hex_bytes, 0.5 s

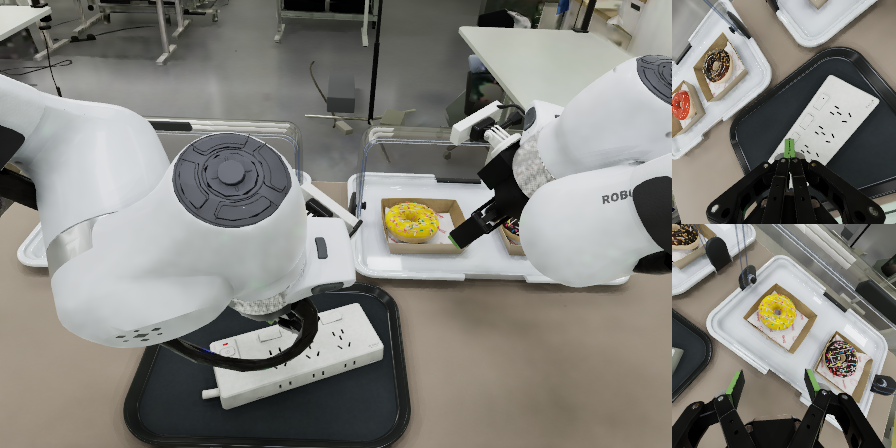R 222 423 551, -19 85 50, 78 -18 60, 88. L -64 458 404, -2 88 47, 84 26 -47, 2. Camera 538, 2 61 79, 100 -4 0

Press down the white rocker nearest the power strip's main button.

80080080080080080000087A7A55C47FC7FB80431B
